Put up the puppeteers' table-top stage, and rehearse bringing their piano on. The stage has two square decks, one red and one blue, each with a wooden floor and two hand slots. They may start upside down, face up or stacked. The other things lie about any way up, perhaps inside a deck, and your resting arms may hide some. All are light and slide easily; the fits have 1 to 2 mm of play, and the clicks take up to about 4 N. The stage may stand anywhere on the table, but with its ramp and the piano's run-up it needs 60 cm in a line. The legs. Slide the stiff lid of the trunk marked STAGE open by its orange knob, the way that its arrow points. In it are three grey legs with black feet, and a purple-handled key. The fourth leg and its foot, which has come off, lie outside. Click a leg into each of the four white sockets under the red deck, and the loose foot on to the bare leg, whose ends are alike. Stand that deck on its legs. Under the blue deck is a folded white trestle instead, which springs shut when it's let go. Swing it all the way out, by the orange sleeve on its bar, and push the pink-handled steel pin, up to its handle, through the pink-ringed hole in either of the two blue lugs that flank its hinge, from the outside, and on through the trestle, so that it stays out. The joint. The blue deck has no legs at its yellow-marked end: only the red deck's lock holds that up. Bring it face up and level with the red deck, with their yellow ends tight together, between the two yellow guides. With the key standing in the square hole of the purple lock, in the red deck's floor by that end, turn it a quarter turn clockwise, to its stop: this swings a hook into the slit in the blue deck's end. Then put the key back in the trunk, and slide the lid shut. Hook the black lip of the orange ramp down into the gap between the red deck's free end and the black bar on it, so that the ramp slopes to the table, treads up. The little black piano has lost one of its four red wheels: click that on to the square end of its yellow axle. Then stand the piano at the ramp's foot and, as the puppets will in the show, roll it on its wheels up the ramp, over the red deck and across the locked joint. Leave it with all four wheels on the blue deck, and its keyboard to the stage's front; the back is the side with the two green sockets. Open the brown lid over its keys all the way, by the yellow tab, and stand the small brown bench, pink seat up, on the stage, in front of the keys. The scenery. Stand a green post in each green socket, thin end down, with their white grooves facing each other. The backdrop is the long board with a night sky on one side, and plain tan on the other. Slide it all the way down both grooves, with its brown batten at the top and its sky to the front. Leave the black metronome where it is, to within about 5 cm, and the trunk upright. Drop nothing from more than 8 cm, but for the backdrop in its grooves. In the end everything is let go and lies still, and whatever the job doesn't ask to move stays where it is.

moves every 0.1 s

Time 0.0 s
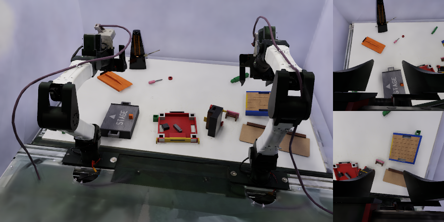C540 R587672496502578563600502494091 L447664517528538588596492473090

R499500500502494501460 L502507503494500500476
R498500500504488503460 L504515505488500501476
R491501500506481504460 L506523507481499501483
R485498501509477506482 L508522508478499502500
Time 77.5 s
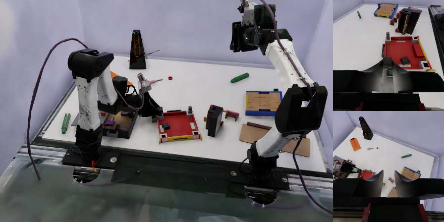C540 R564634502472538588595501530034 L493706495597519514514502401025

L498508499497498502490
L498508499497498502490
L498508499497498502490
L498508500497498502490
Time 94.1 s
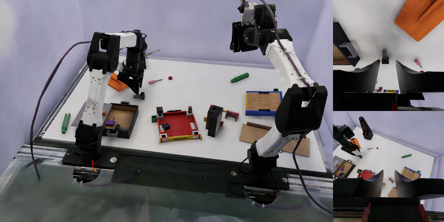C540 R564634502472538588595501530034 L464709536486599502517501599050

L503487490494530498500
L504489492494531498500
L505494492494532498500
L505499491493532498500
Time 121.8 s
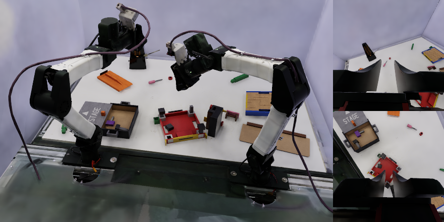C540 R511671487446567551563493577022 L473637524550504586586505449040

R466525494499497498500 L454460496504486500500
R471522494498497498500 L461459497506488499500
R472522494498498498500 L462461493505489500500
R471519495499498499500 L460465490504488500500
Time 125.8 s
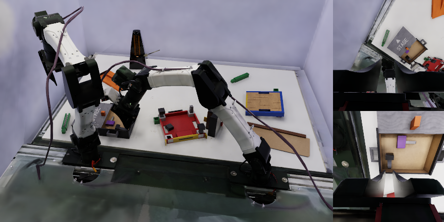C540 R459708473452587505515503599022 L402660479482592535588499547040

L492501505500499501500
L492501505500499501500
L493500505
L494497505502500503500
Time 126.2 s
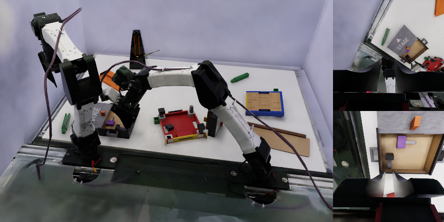C540 R459708473452587505515503599022 L401662480485594531588498548040

L494494504504500504500
L495494504504500504500
L495494504504500504500
L495494504504500504500
L495494504504500504500
L495494504504500504500
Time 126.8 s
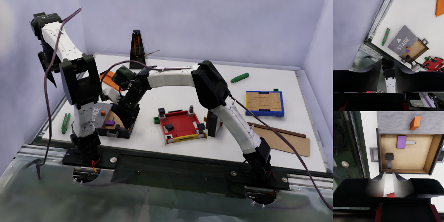C540 R458708473451587505515503599022 L400662480484594531588499548040

L496494504504500503500
L497495503504500502500
L498496502
L499498502
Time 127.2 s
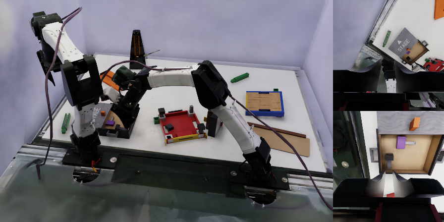C540 R458708473451587505515502599022 L399661480481592534588500548040

hold
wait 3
R498503501
R496506501499500500500
R493510501
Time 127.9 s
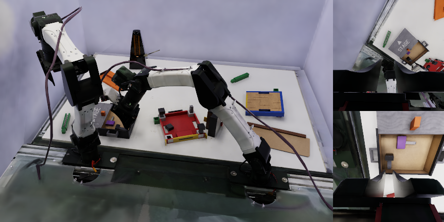C540 R458708473451587505515503599022 L399661481481592534588500548040

R491511500
R491505500
R492503501
R493502501
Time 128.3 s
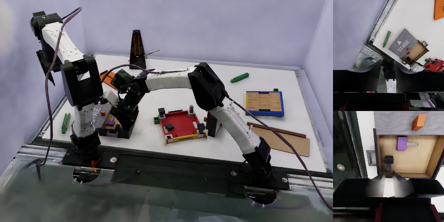C540 R457712474452588505515503599022 L399661481481592534588500548040

R493503501
R492504501
R492504501
R491505500
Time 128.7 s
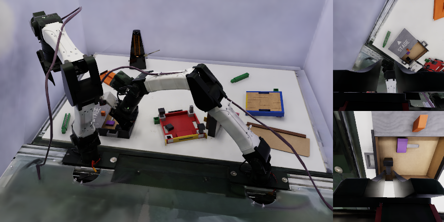C540 R456715474452588505515503599022 L399661481481592534588500548040

R493502500
R494499499
R495497498
R496497498
R496497498
R496497498
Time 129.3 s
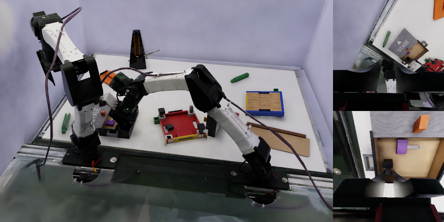C540 R455716474452588505516503599022 L399661481481592534588500548040

R496497499
R497497499
R499499499
hold
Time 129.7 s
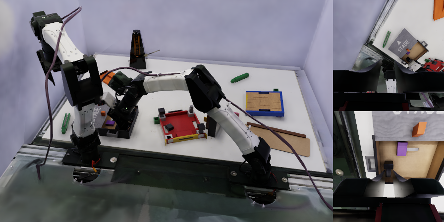C540 R454715474451587505516503599022 L399661481481592535588500548040

hold
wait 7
R501501500500500500478
R501501499500500500478
R501501500500500500487
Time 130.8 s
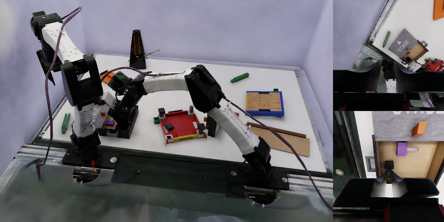C540 R454715474451587505516503599013 L399661481481592535588500548040

R501501500500500500487
R501501500500500500487
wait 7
R498498500
R495495500
R493489501
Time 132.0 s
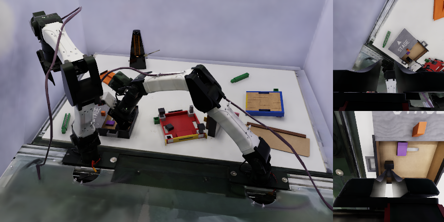C540 R454715474451587505516503599013 L399661481481592534588500548040

R492483501
R492469501
R495458500501500501490
R497442505503500505490
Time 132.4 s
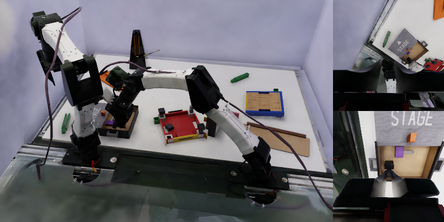C540 R452708475450586506516503599013 L399661481481592534588500548040

R501432510505500509490
R510425518507500511490
R508431516507500511490
R513418525510500514490
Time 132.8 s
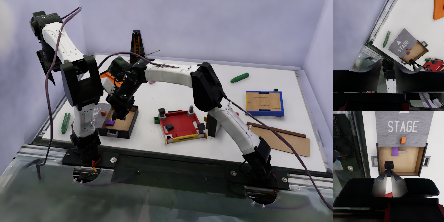C540 R453700477447585507516501599013 L399661481481592534588500548040

R523421534510499513490
R532426541511498511490
R538439541510498508490
R539451537509498505490
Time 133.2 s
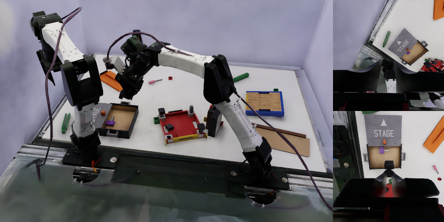C540 R461682491440578517519493598013 L399661481481592534588500548040

R537460530508496504490
R524468516506495503490
R525471515505495503490
R528470517505495503490
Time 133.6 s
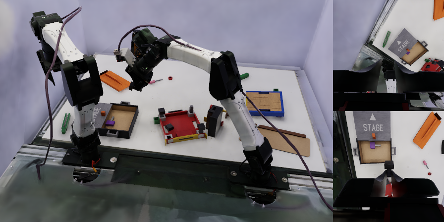C540 R469679499440578520518489598013 L399661481481592534588500548040

R535469522506496503490
R530468518506497503490
R532469518506497503490
R531472516506496503490
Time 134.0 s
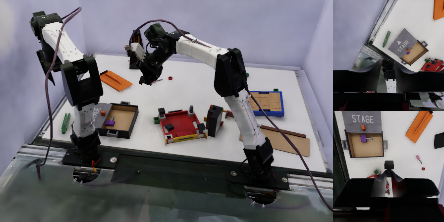C540 R479677507441578523519486597013 L399661481481592534588500548040

R536475518506495502490
R528475514505496503490
R531476516505497502490
R532477514505496502490
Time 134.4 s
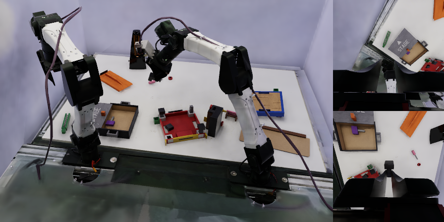C540 R489677513442578524518484597013 L399661481481592534588500548040

R537479515505495501490
R530478511505496502490
R532480512505496502490
R533482510504496502490
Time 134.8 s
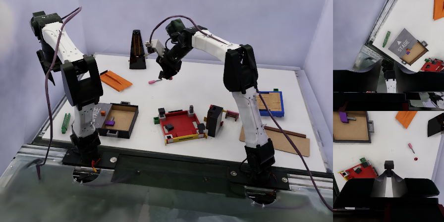C540 R499678518444579525518482597013 L399661481481592534588500548040

R537484512504495502490
R529482510504496502490
R531485509504496502490
R530487507503496501490
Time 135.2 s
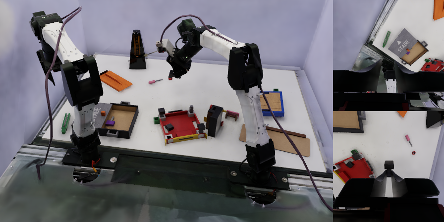C540 R510681523446580525518481597013 L399661481481592534588500548040

R535490507502495501490
R527486506503496502490
R530491505502496502490
R530497502500496501490
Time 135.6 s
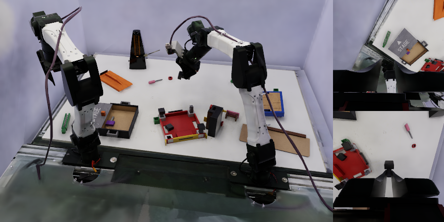C540 R520685527448582524517482597013 L399661481481592534588500548040

R533500503500495501490
R526494503501496502490
R526500502499496502490
R524506499498496502490
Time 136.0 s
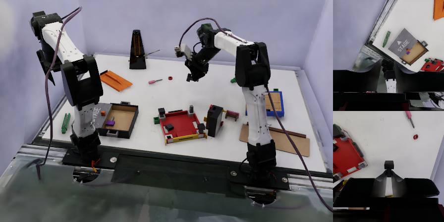C540 R529688529449583524517483597013 L399661481481592534588500548040

R526514498496496502490
R521511497496497502490
R518515498495497502490
R514522496493496502490
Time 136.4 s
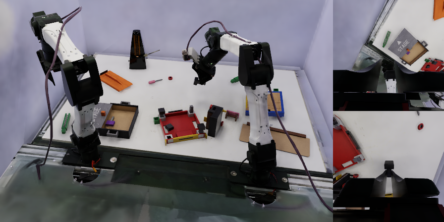C540 R537693529450584521516485598013 L399661481481592534588500548040

R515535493489496501490
R512531493490497501490
R509531491489498501490
R504526489490497502490
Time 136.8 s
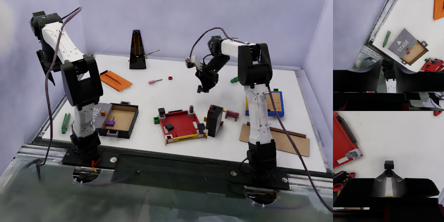C540 R541704528452587514515493599013 L399661481481592534588500548040

R501523490491497502490
R502524490491498502490
R502518491492498503490
R501513493495499503490
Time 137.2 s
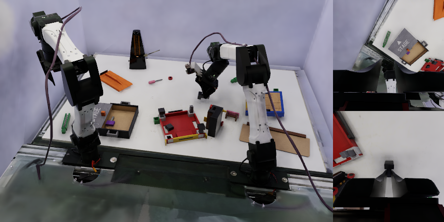C540 R542711526453588508514499599013 L399661481481592534588500548040

R499510496497499504490
R498509497497499504490
R497507501499499504490
R497504503499499504490
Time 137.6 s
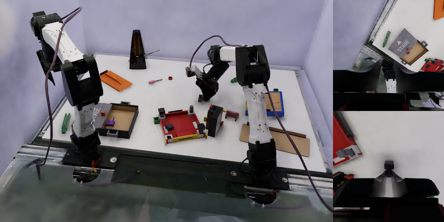C540 R543714525453588506515501599013 L399661481481592534588500548040

R497506501499499504490
R497508501499499504490
R497508500499499504490
R497505501499499504490
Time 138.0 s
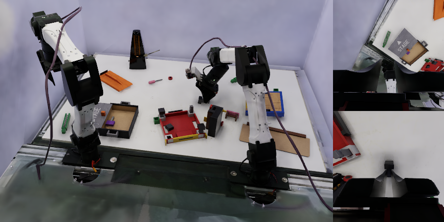C540 R543716525453588507515500599013 L399661481481592534588500548040

R497502501499499504490
R498502501498499504490
R498502500498499504490
R498502500498499504490
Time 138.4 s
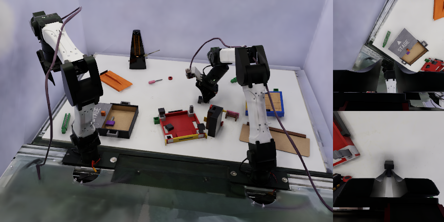C540 R543716525453588507515500599013 L399661481481592534588500548040

R498502500498499503490
R498501500498499503490
R498501500
R498501500
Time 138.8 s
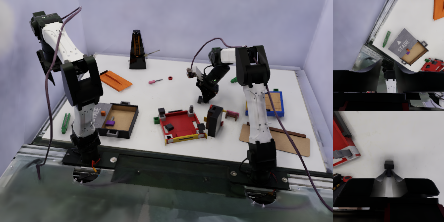C540 R542716526450586506514502599013 L399661481481592534588500548040

hold
hold
hold
hold
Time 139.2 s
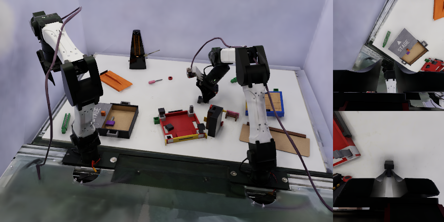C540 R542716526450586505514502599013 L399661481481592534588500548040

hold
R500501499500500500537
R500501499500500500537
R500500499500500500533
R500496501
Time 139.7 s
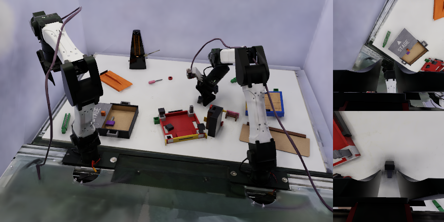C540 R542717525450586504514503599049 L399661481481592534588500548040

R500497501
R501497501
R501497501
R505490501
R508483502
R513474500502501498500
R519465500501501496500
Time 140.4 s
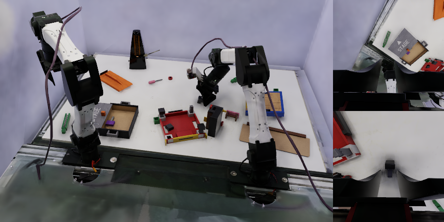C540 R543717525450587503513504599049 L399661481481592534588500548040

R514465501501501489500
R507465503501500483500
R496475502501500478500
R489487497498500477500
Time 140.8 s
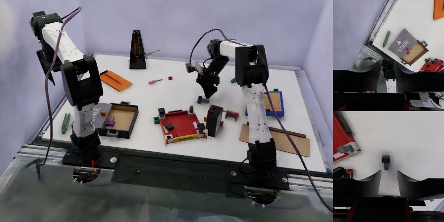C540 R543708528460591507512498599049 L399661481481592534588500548040

R488500492495502479500
R495508491493504480500
R502506493494505482500
R505500497497505483500
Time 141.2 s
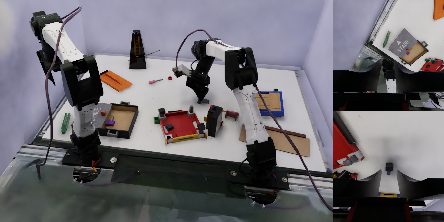C540 R537710527474597502510501599049 L399661481481592534588500548040

R504497498498505485500
R502496498499504486500
R501497496498503488500
R502498495497503484500
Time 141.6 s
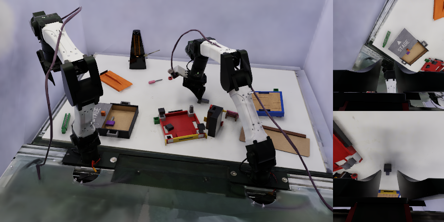C540 R535711528483598502511500599049 L399661481481592534588500548040

R504497495497503479500
R506497496497503481500
R509497491497503485500
R513496488496503489500
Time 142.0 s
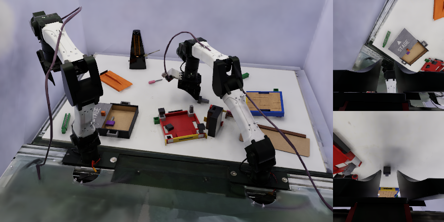C540 R533712528494600501511500599049 L399661481481592534588500548040

R514493491498503492500
R512492495499503494500
R510493497500503495500
R508493498500502496500
